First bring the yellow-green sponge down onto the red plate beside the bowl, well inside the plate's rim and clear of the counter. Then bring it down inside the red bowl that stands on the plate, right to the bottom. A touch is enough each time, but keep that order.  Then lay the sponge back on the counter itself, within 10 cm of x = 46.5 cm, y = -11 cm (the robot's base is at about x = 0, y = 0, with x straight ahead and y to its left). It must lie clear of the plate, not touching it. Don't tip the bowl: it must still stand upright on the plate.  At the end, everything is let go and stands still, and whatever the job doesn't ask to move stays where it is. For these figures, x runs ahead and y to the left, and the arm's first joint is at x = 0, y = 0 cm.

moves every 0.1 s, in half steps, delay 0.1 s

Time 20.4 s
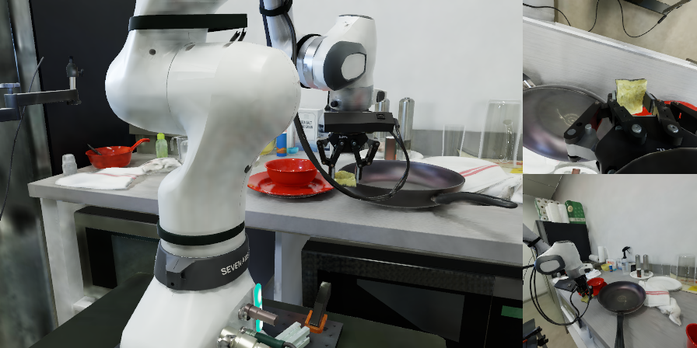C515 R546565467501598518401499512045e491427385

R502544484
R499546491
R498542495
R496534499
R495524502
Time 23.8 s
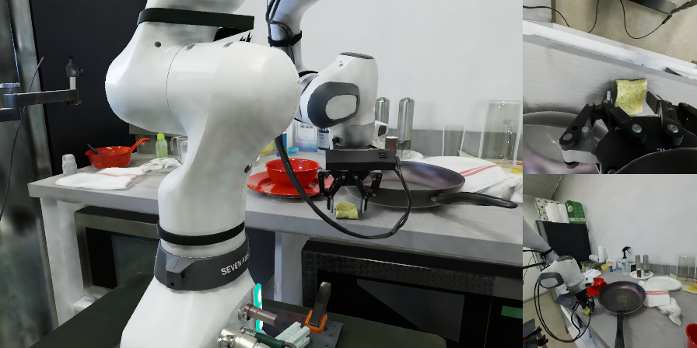C515 R547581464502598519401500513065e498432398

hold
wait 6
R497476492
R496450488
R497408481
R495374474
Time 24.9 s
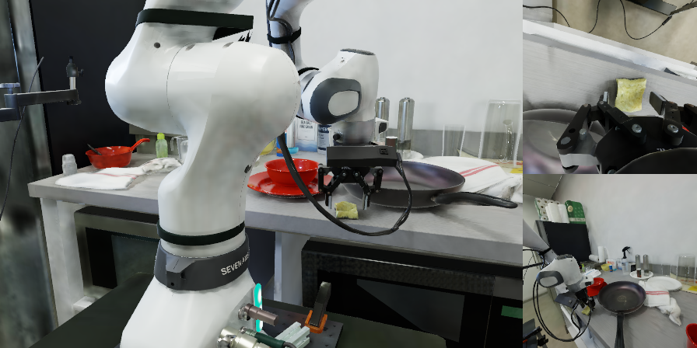C515 R547578463502598518401500511070e496430394

R491368473
R488372471
R487404473
R492432477
R497464481
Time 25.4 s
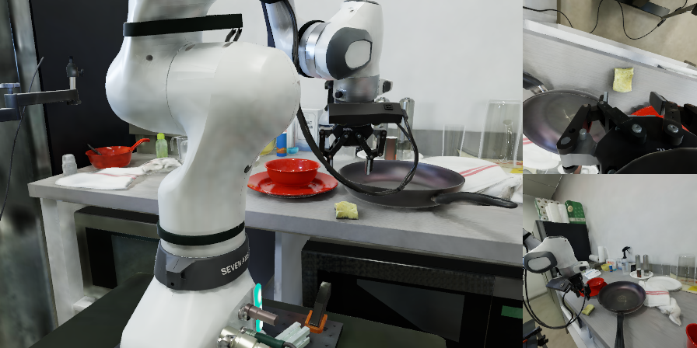C515 R546557460502598520401499511070e486425375

R501486487
R503498493
R504504495
R505504498
R507502499
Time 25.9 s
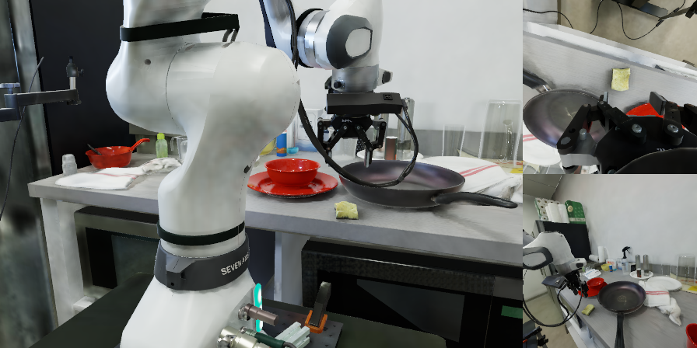C515 R546554458502598520401499512070e483425370

R506502500
R504502501
R504502501
R503502503
R503502503
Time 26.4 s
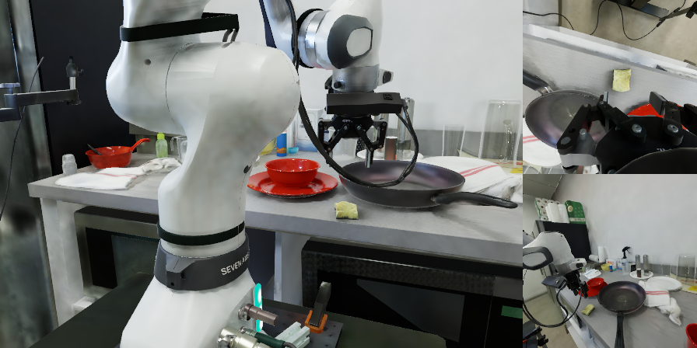C515 R546554458502598519401500513070e483425370

R503502503
R503500503
R503500503
R503498503
hold
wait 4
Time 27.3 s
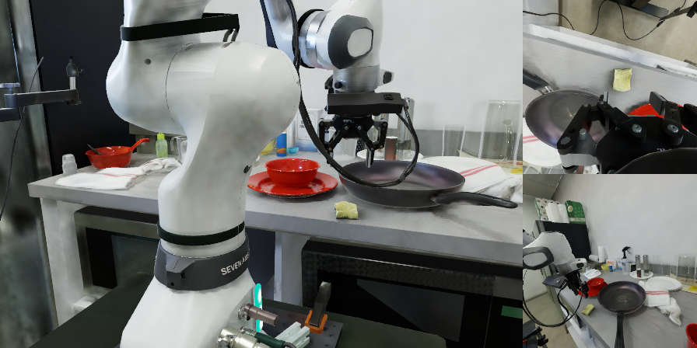C515 R546554458502598519401500513070e484425371

hold
hold
hold
hold
hold
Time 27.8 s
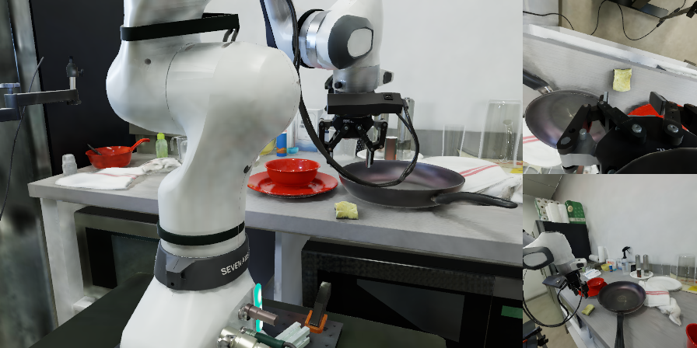C515 R546554458502598519401500513070e484425371

hold
hold
hold
hold
hold
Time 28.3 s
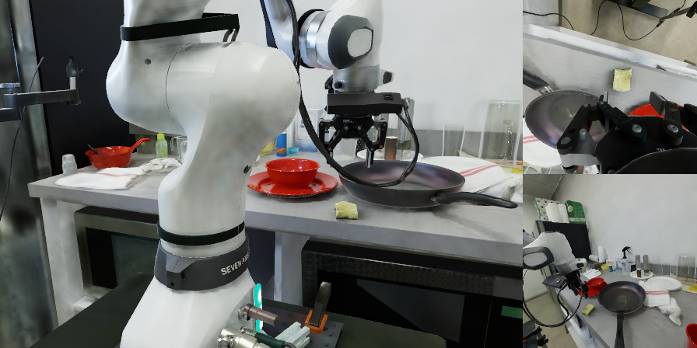C515 R546554458502598519401500513070e484425371

done
